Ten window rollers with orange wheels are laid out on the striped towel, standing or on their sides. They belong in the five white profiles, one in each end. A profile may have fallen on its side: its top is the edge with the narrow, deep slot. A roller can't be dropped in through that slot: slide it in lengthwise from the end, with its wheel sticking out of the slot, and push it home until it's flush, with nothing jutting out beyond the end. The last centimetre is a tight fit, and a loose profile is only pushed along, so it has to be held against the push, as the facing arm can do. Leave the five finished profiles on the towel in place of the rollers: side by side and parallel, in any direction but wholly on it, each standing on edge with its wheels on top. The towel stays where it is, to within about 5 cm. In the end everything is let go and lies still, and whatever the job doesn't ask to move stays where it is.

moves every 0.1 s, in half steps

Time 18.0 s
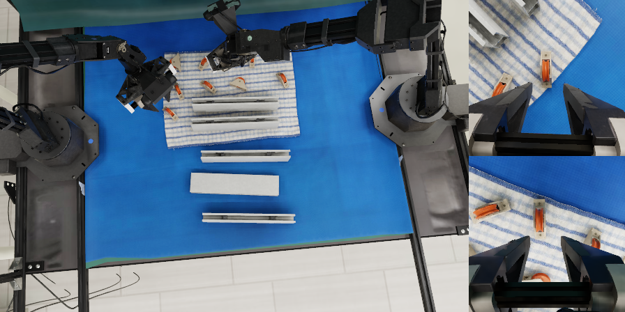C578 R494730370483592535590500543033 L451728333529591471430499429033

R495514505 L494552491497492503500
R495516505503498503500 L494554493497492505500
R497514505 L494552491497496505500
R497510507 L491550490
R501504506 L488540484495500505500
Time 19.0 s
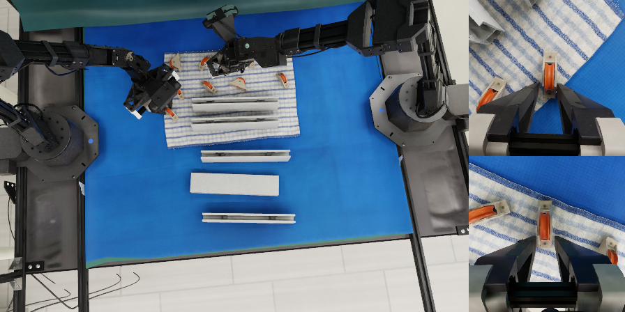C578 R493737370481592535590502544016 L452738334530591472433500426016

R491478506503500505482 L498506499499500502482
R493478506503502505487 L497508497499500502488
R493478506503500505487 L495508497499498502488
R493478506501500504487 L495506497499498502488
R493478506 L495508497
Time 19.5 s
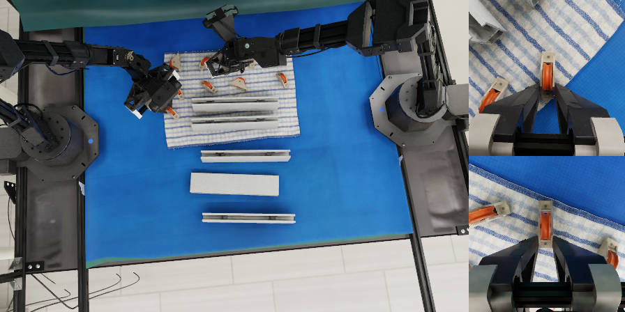C578 R493737370481592535590502544013 L453738334531591473433500426013

R493476506 L495506495
R491462506504502507490 L495502497
R489446507504502509490 L497496497498500500490
R490438500504500509490 L498488492
R488430493502498510490 L501480487
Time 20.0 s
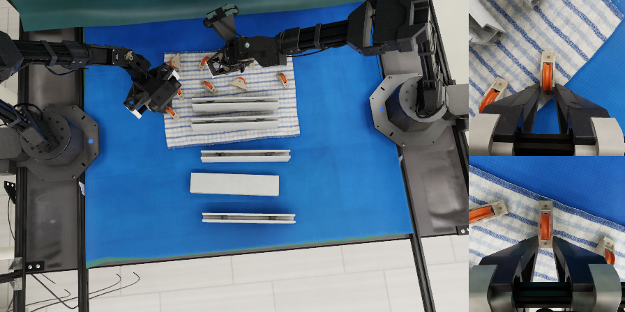C578 R493736370482592535590501544013 L453737334531591472433500426013

R504416481502492508490 L501472469499488504490
R520406471501488504490 L499468453499480506490
R533392455499482502490 L505470435501474506490
R536384444499476502490 L510474428501468506490
R543396430499470504490 L513478425501466506490
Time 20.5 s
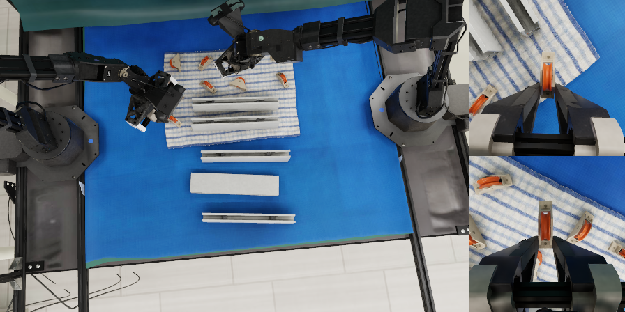C578 R500723363481593531584499554013 L456729323533592479451498413013

R551416418497464507490 L514480427503464503490
R561446403497458505490 L523474431504464499490
R572466395497454505490 L532468435503466495490
R579482389497450505490 L532470435503468495490
R580488387497448507490 L532472435503468493490
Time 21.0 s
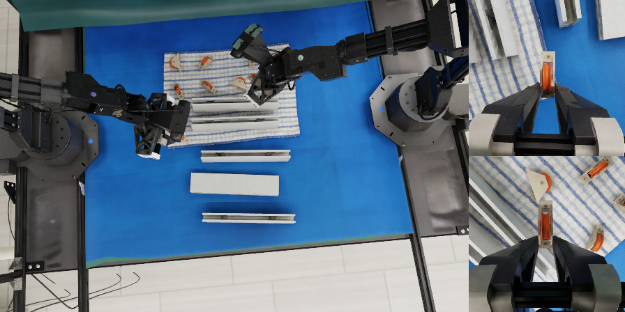C578 R515719341473594520561500579013 L461723308538592491482498402013

R580492387497448507490 L527490440503472495490
R581494389498448509490 L523504447503476497490
R583496388498448509490 L505522462504486501490
R583500388498448511490 L489536472505496505490
R576502396500450510490 L502520491504498501490
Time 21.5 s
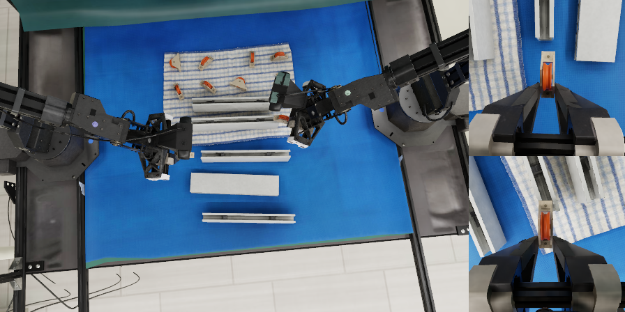C578 R533721316465593507527503596013 L463724299540592498498499400013

R571504401500452510490 L514504505503496497490
R560506422500462510490 L512498507
R547508438500470510490 L511500504
R538514460501480506490 L509502502
R535518473504484501490 L507502503
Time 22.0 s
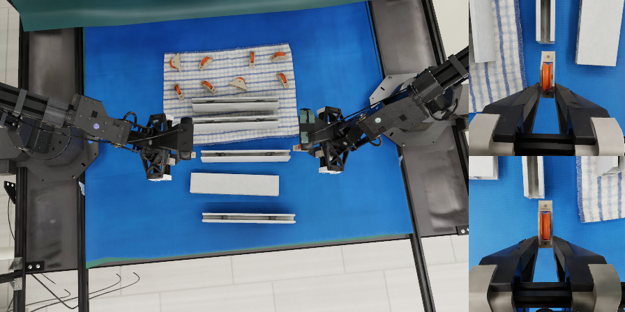C578 R545725301461592499502502600013 L464723299541591500499500400013

R507500484501492504490 L505502503
R481482490497500507490 L505504503
R478482495496502507490 L505504503
R482482494497502507490 L505504503
R487486497 L505504503
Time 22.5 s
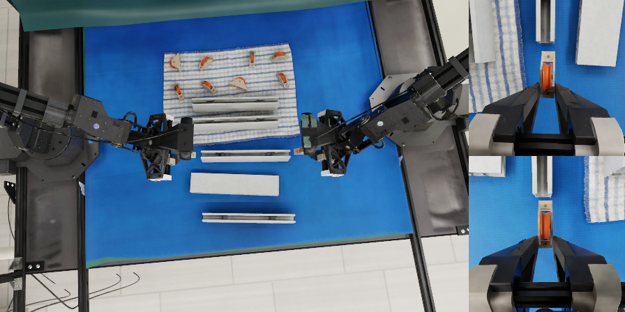C578 R545725300460592498500502600013 L465723299541591500499500400013

R489488496 L505504503
R491488496 L505504503
R491488496 L505504503
R491488496 L505504503
R491488496 L503502503
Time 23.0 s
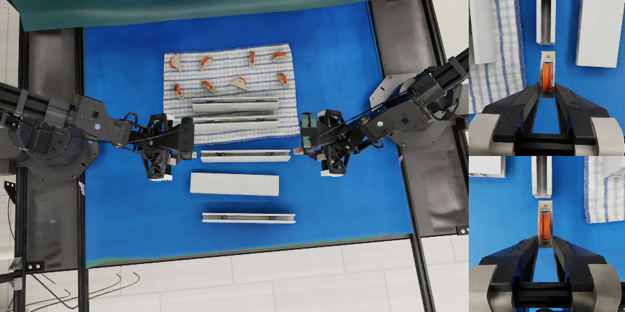C578 R544725300460592498501502600013 L465724299541591500499500400013

R491488496
R491488496
R493490497
R495492497
R498494499
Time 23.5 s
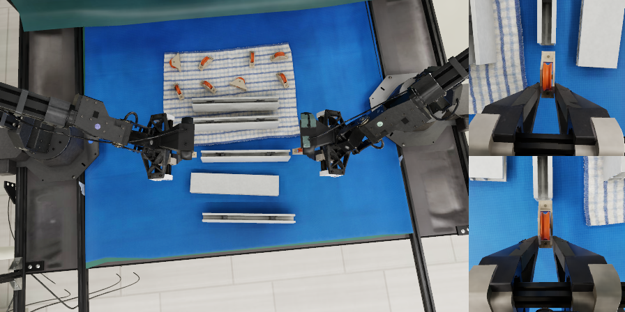C578 R543724299459591498501502600013 L465724300541591500499500400013

R498494499
R500494498
R500494498
hold
hold
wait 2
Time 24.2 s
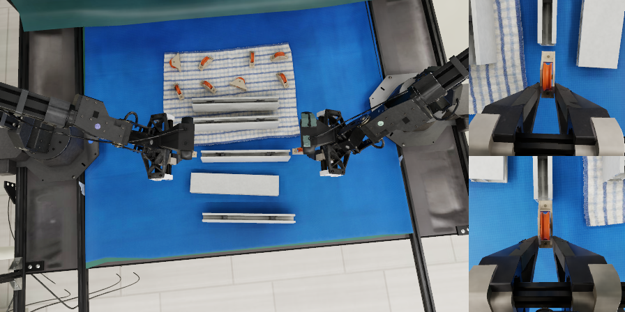C578 R543723299458591498501502600013 L465724300541591500499500400013

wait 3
R509510502501500498490 L492512502501500504490
R519520502503498495490 L484522504501500506490
R521530501503498495490 L487532505
R520538499505496495490 L493536504
R515544505505498495490 L499534506502502501490
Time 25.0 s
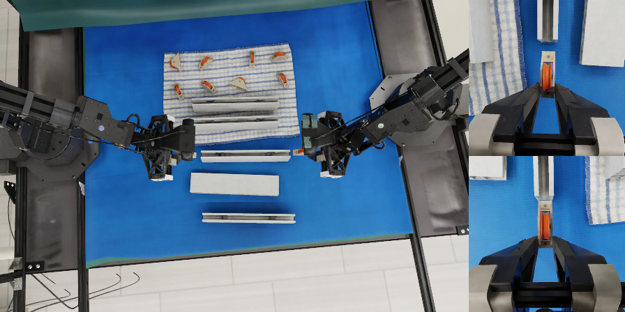C578 R544726299458591498502503600013 L465728300540592501499501400013

R510544508503498495490 L501532506
R499534504503498497490 L511522504502502500490
R490522500502500500490 L521512501500500498490
R490516502 L518504500
R492512502 L514500499
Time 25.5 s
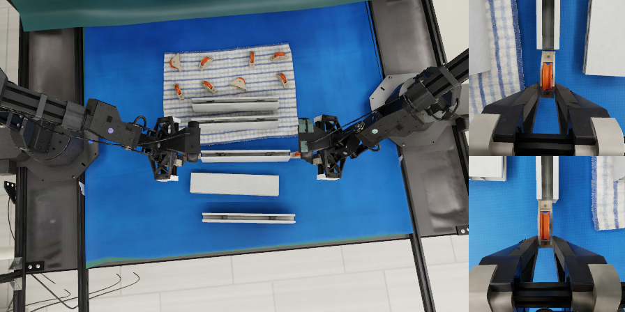C578 R543729298458591498501502600013 L467732300540592501498502400013

R497510503 L508500500
R499510504 L506498501
R499508504 L506498499
R501508506 L504498501
R501506504 L504498499
R501506504 L504498501
R501506504 L504498501
R501506504 L504498501
R501506504 L504498499
R501506504 L504498499
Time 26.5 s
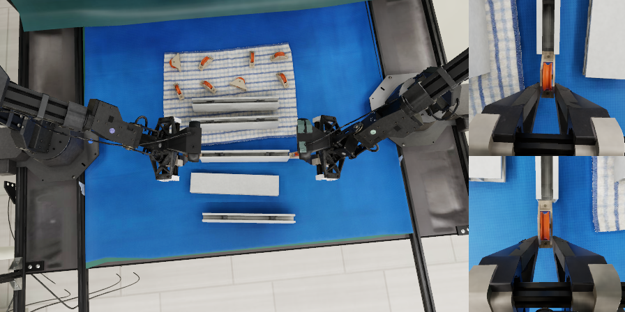C578 R542730298458591499501502600013 L468732300540591501499501400013

R501504504
hold
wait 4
R498502500
R494504501 L502502500
R488506501 L506502501
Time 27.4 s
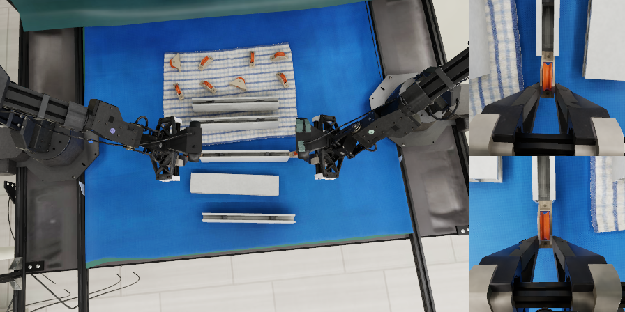C578 R542731299458591499502502600013 L468732300541591501498501400013

R484504500 L511504502500498498490
R477504499 L515506503500496500490
R473504500 L519504502
R471502499 L523502503
R469500499 L525502502
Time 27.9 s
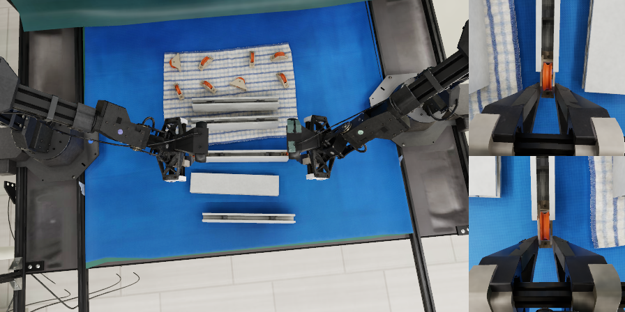C578 R537732299459591499501501600013 L472733300541591501500501400013

R475498498 L519502502
R481498498 L513502501
R489498498 L508500500
R496498499 L506500501
hold
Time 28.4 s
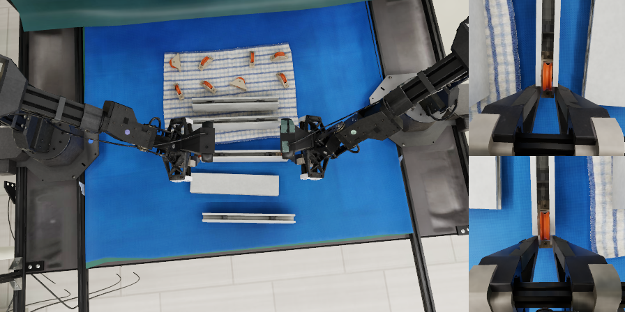C578 R534732299459591499502502600013 L475733300541591501500501400013

hold
hold
hold
R500498498498500500514 L499500502500500500514
R500498498498500500508 L498498500500500500509
R498498500498500500505 L498498500500500500506
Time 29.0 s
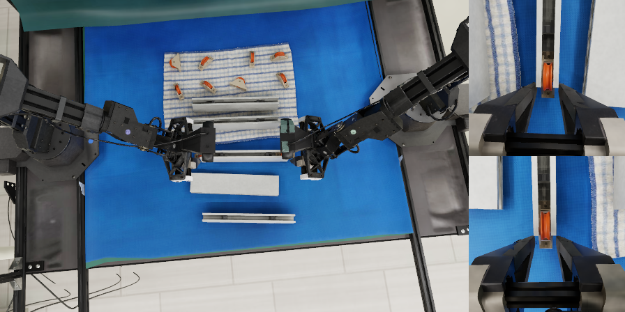C578 R534732299459591499501502600022 L475733300541591501500501400022

hold
hold
hold
R508498498 L491498498
R516496498500498502500 L485496495500502498500
R527498500499498504500 L472496496499502496500
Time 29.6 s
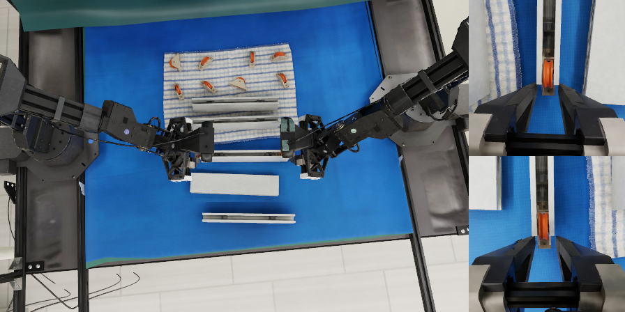C578 R534732299458591498502503600021 L474733301541591501500501400022

R535500500499498506500 L466498494498502492500
R536504498499496506500 L466502496498502492500
R534506496501496506500 L468504495498500492500
R525514502502496501484 L476514493500500498484
R518522508504498499484 L482524492500502502484
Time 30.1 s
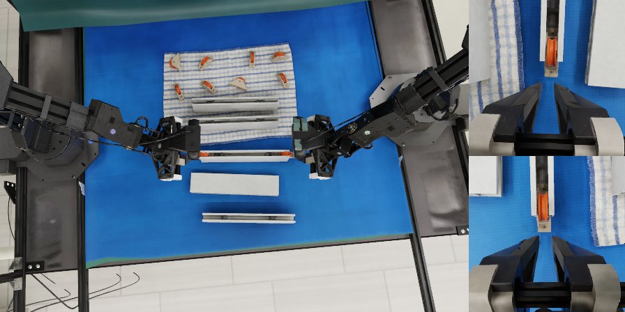C578 R538732299454589498502503600007 L469733301545589501501500400008

R501516504502500500494 L501518494500502502494
R489510498 L516510496500500500500
R483506498 L522504497
R475504498 L526502498
R476504502 L524504498
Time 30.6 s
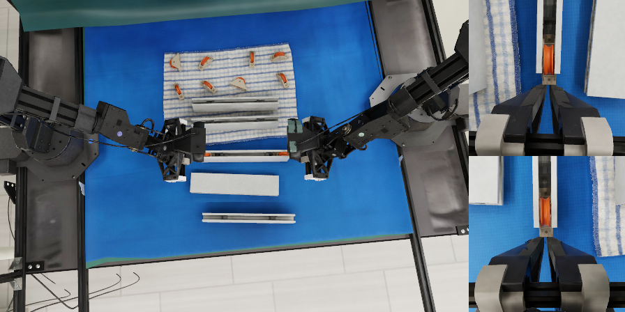C578 R535733299453589498501503600002 L473735300545589501500501400002

R476504502 L527502500
R476502502 L527500500
R471500501 L529498501
R476498504 L523496501
R482498502 L519494502
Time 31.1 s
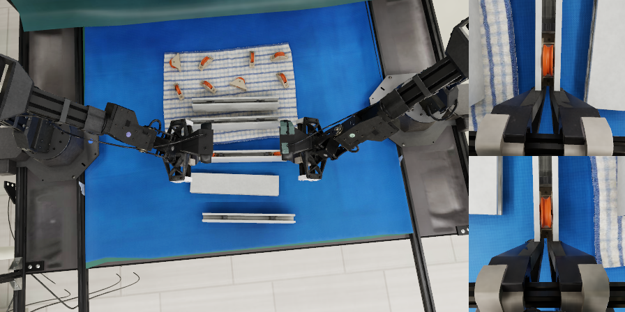C578 R532734298455589498501502600002 L475736300543590501500501400002

R490492502499500504500 L512490497
R499490502 L507486494499502494500
R511490504 L495488495499502494500
R524492505 L485486495499502494500
R536494504500498500500 L472488494
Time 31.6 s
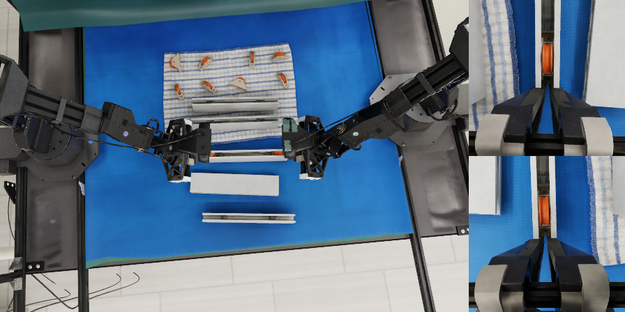C578 R533733299453588498501503600002 L474735300545589500500501400002

R544500502 L462496495
R522504497 L481502496
R499504496500500500500 L504504499500500498500
R496504499 L508504498
R498506499 L504504499
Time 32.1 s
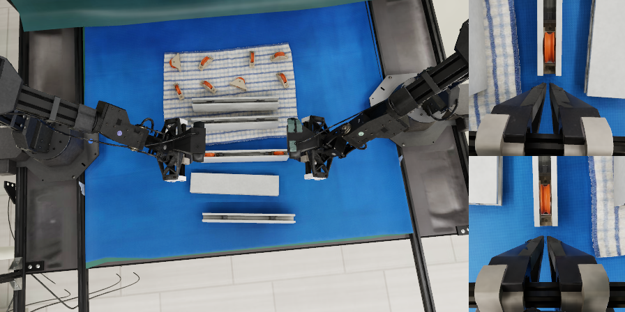C578 R535733299453588498501503600002 L472735301546589500499501400002

R500504500 L503502497
hold
hold
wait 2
R502504500
hold
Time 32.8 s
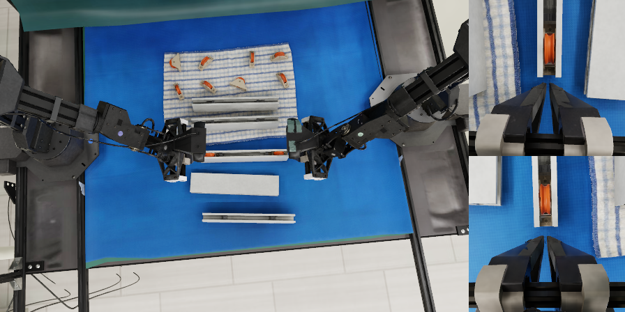C578 R535733299454589498501503600002 L473735300546589500500501400002

hold
hold
hold
R500480500 L500482500
R498460500499500502500 L500462500500498498500
R498436511 L502438510500502498500
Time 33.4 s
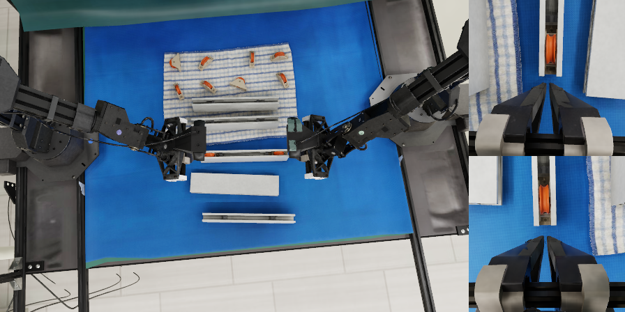C578 R535730299454589498500502600002 L472732301545589501500501400002

R496422519 L502422518500508498500
R502446561498500499530 L503436549500516500530
R506474597499500496530 L506452577500520502530
R507498628499502494517 L508478603497526507518
R506508638 L507496616496530509500
